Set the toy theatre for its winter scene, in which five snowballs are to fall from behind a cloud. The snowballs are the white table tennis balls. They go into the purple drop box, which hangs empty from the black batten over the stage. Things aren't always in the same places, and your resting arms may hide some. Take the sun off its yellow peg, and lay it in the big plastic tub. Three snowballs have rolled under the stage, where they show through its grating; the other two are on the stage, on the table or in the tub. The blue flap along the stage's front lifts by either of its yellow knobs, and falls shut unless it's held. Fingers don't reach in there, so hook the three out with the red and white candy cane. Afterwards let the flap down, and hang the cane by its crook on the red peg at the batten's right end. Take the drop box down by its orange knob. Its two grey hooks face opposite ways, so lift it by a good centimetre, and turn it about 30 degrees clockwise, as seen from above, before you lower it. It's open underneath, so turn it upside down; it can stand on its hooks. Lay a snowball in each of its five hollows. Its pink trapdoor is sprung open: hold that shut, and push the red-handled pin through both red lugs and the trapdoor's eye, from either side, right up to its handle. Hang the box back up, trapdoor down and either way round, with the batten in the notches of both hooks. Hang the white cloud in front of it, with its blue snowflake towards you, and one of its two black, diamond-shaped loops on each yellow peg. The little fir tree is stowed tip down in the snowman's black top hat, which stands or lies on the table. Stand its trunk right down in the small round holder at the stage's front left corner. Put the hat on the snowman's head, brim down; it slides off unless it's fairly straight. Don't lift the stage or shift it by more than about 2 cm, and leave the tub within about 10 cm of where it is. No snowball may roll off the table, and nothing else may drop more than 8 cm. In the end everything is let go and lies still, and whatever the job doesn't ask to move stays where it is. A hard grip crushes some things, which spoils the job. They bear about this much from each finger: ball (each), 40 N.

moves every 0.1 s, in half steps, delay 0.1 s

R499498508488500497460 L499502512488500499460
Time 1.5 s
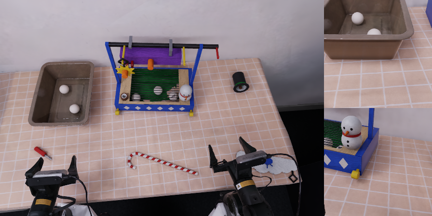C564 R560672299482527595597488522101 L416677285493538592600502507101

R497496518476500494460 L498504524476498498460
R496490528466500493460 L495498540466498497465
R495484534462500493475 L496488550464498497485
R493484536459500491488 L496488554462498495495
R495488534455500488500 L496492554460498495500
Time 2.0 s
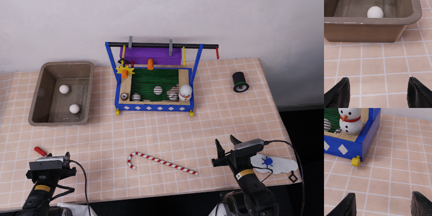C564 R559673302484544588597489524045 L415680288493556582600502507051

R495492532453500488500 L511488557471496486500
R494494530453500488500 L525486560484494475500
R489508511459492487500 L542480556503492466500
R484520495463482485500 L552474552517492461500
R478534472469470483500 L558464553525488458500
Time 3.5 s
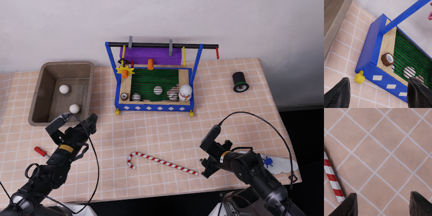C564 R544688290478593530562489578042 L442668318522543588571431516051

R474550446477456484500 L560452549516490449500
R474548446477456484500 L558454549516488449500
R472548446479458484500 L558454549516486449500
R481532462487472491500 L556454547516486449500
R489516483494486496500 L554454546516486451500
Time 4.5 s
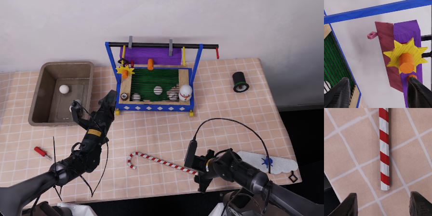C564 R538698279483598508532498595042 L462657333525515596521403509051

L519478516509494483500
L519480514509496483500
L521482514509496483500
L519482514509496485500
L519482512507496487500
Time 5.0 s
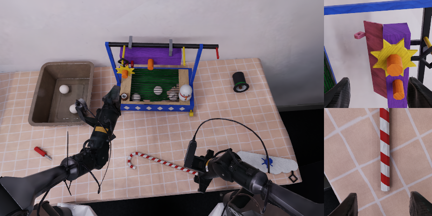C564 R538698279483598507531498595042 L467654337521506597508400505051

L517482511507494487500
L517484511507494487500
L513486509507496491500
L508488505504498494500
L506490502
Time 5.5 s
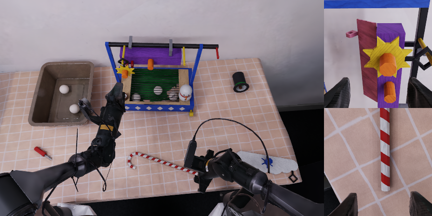C564 R538698278483598507531498595042 L469653339519502598501400502051

L506492502
L506492500
L506492500
L504494500
L502496502
hold
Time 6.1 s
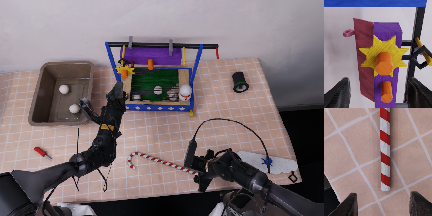C564 R538698278483598507531498595042 L470652339518501598500400501051

hold
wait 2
L506496525502500500500
L508494545
L509496541
L507500539500502500500
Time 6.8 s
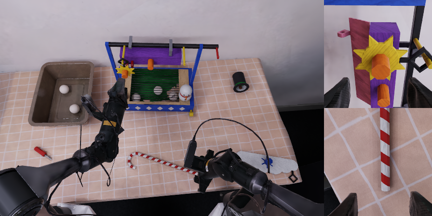C564 R538698278483598507531498595042 L471650343518499598499400499051

L509504537
L509504537
L506504525
L506504521
L505504518
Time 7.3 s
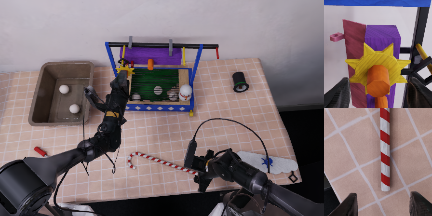C564 R538698278483598507531498595042 L472650350518498598498400498051

L505506518
L503506512
L502506506
L502506502498502504492
L500506502500502504492
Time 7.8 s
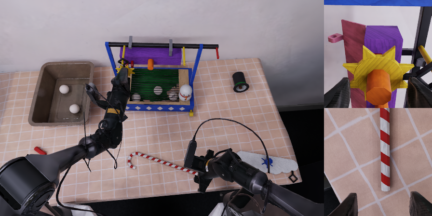C564 R538698278483598507531498595042 L473650352518498598498400499049

L500506502500502504485
L500504502498502502485
L498502502498502502485
L500504500498502502485
L500502500500500500485
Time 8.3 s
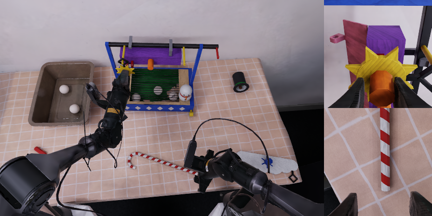C564 R538698278483598507531498595042 L473650353519499598499400499023

L500502498500500500488
L500502498500500500488
L500502498500500500492
L500502498500500500492
L498492498500500500492
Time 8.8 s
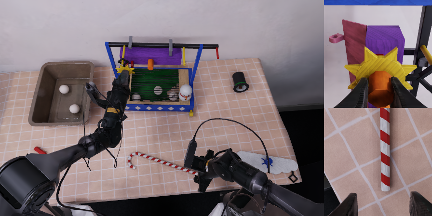C564 R538698278483598507531498595042 L473650353519499598499400499019

L498480498
L498482498
L498484500
L498486500
L498486500
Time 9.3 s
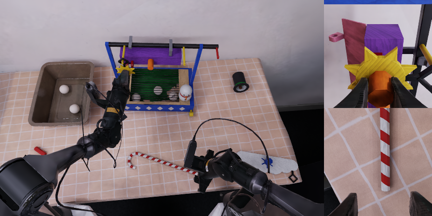C564 R538698278483598507531498595042 L473650353520500598500400500019

L498486500
L498486500
L500488502
L500490502
L500494502
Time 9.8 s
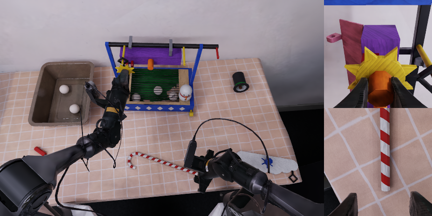C564 R538698278483598507531498595042 L473649353519499598500400499019

hold
hold
hold
L500498498498500500490
L500498498496500500490
hold
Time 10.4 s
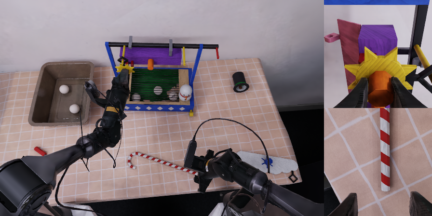C564 R538698278483598507531498595042 L473648353519499598500400499019

hold
hold
hold
L501500482
L501500468
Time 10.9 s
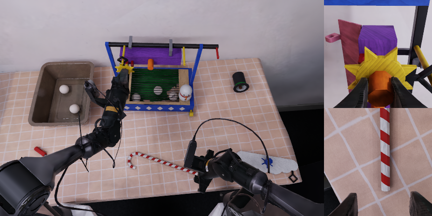C564 R538698278483598507531498595042 L473648352519500598499400501019

L498504446
L496508429
L484512420496500506490
L474516418491500509490
L475514438493500509490
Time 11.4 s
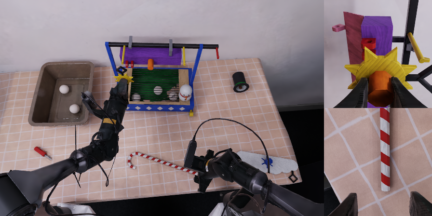C564 R538698278483598507531498595042 L472647340520502598500400502019

L458524477485502517490
L441534507478506524490
L449534514478506522490
L446540518476508526490
L440542519471508532490
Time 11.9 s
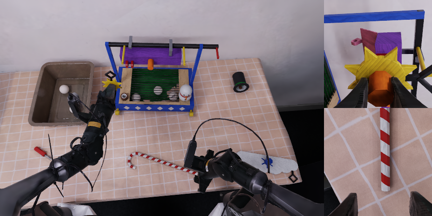C564 R538698278483598507531498595042 L462650338520514597509401513019

L453534514478506526490
L453528516476508526490
L446526522476508530490
L434528525469508534490
L430532524467508535490
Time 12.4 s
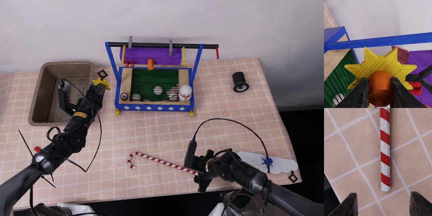C564 R538698278483598507531498595042 L450656341520535591528409529019

L430534522465510535490
L430540522463512535490
L430544520459514533490
L430546518457516531490
L432544517458518529490
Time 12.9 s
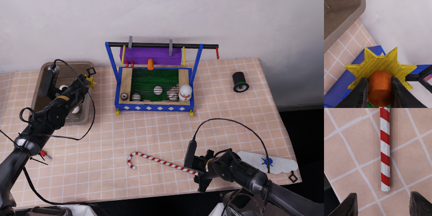C564 R538698278483598507531498595042 L435659346516559579549426546019

L435546515458518527490
L435550515458518527490
L435554513458518527490
L433560513458518525490
L431564511458518525490
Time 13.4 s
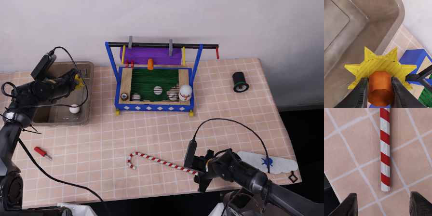C564 R538698278483598507531498595042 L423665350513579561565448555019

L433570511458518523490
L433576509458518523490
L452558504471512516490
L454560502471512514490
L451566506471512516490
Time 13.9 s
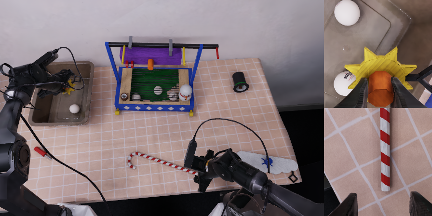C564 R538698278483598507531498595042 L410676353506593537579473555019

L457562505473510514490
L466576501479506510490
L478580502485504507490
L482582505490502505490
L486564505494502504490
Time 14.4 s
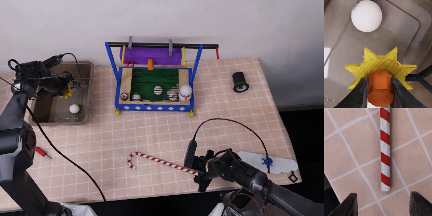C564 R538698278483598507531498595042 L403689355501597523584487552019

L490556501
L494554500
L494554498
L494550496
L496544496
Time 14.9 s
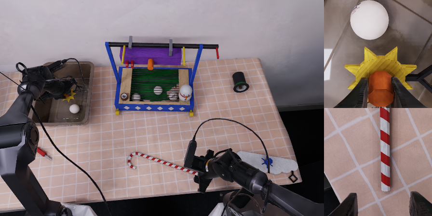C564 R538698278483598507531498595042 L402696356500598522585488551019

L496536496
L496534496
L498536494
L498538494
L498538494
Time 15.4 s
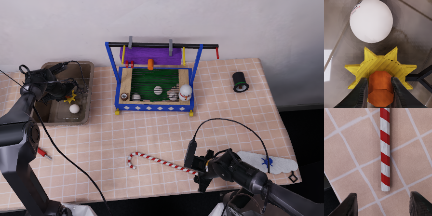C564 R538698278483598507531498595042 L402701356500598522585489551019

L498532494
L501526492
L501520492496498500524
L501520492496498500524
L501518492496498500515
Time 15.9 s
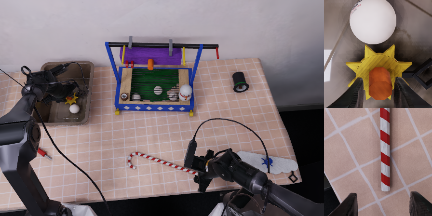C564 R538698278483598507531498595042 L402703356500598522585489551027

L501518492
L500516494
L500512496
L500506498
hold
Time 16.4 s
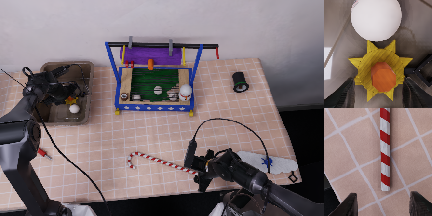C564 R538698278483598507531498595042 L402705355500598520585489552042

hold
hold
R500498500 L498470494
R500494498 L499442488
R500494498 L501430484
R500496498 L501414488504500500500
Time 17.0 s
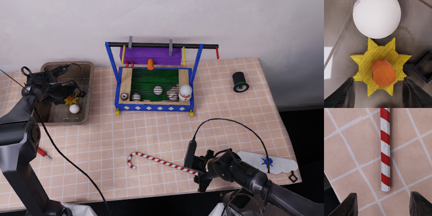C564 R538698278483598507531498595042 L402702354500598520585490552042

L499404492506500500500
L496396496508500501500
R502496498 L496414496506500500500
R502496498 L518424499510506499500
L542430501514512495500
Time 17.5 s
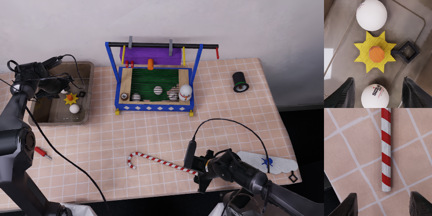C564 R538698278483598507530498595042 L403687353500597523585488551042

L558428503517516493500
R498496502 L580448502519522489500
L592472501517524489500
L596486502519526487500
L570488504515520491500
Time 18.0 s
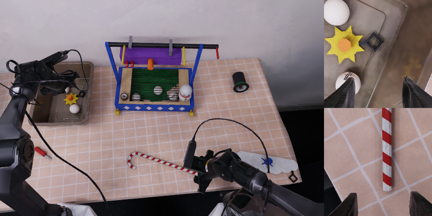C564 R538698278483598507531499595042 L414678354507594532589479540042

L570486502519518491500
L576486498521518492500
L589486495523522490500
L572484498519518491500
L571488492521516492500
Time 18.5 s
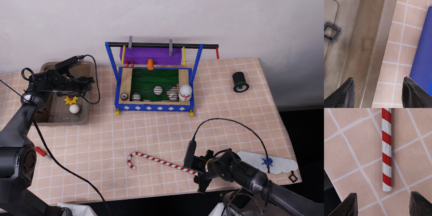C564 R538698278483598507531499595042 L430679353517590540592471525042

L576490484525514494500
L584494479527516494500
L567492485523514494500
L561498485524510498500
L566508479526510500500
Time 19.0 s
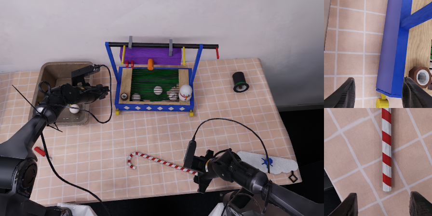C564 R538698278483598507531499595042 L444681349525583549593465512042

L570516474530510502500
L556510480524508502500
L546518480525504508500
L542528475529502512500
L542536471531502517500
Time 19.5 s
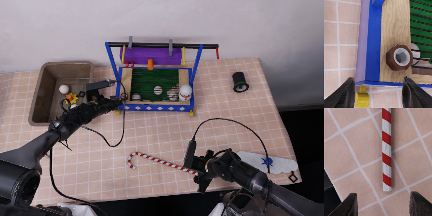C564 R538698278483598507531499595042 L456688343525576560595468501042

L528530474527500518500
L512528481521498518500
L497528482516496521500
L493528481514496523500
L495518488511496517500
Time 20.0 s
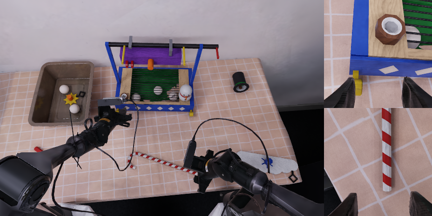C564 R538698278483598507531499595042 L460695337516569571598481497042

L489514489507496515500
L485510489505496514500
L483512487503496514500
L483512487503496514500
L485510489503498512500
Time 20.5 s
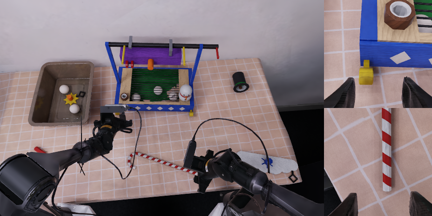C564 R538698278483598507531499595042 L458697335508567574600491498042

L485510489503498512500
L487510489503498512500
L487508491501498512500
L491506493501498508500
L494504498
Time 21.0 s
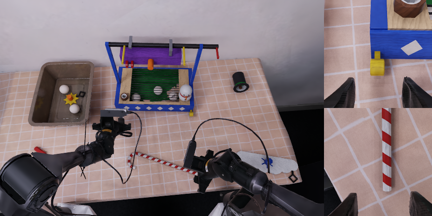C564 R538698278483598507531499595042 L455699332501566575600499499042

L496502500
L498502500
hold
R500520504498502500500
R497536508
R497544510
R495544508
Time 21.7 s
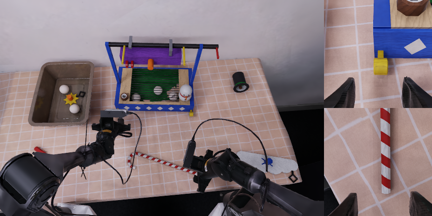C564 R538699279483598507531498595042 L455699332500565576600501499042

R496538506
R498532504
R498528502
R500526502
R500526500
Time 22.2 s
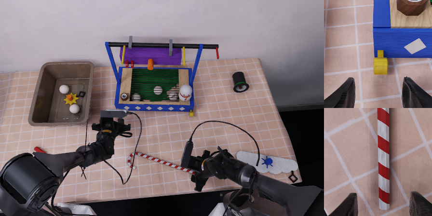C564 R537706280484598506531499595042 L455699332500565576600501499042

R500526500
R500524498
R500518498
R502512498
R502510496
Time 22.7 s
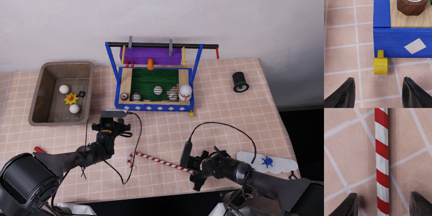C564 R536709280484598506531499595042 L455699332500565576600501499042

R504508496
R504508496500500500460
R504508496500500500460
R502508496500500500474
R500504498500500500492
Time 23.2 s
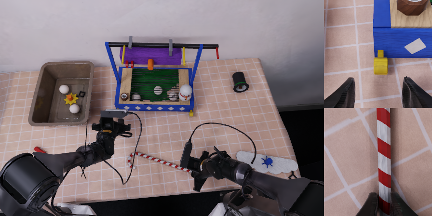C564 R536710280483598507531499595009 L455699332500565576600501499042

R502504498500500500492
R502504498498502500492
R502504498
R502504498
hold
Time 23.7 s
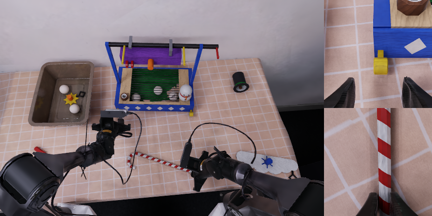C564 R536710280483598507531499595009 L455699332500565576600501499042

hold
hold
R500472498
R500442498
R502438498
R489432493500512498492
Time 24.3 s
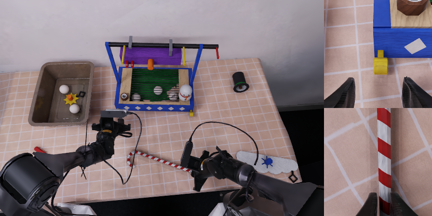C564 R536706280482598506532500595009 L455699332500565576600501499042

R475428486502524498492
R459446483502538500492
R455470482502546500492
R453486480502548500492
R451492480502550500492
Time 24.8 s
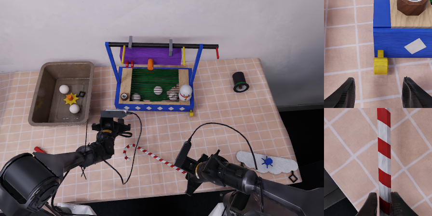C564 R530698275485599508549500587009 L455699332500565576600501499042

R447494482502550502492
R445494484504550502492
R443494483504550502492
R443492483504550502492
R445492484504548502492
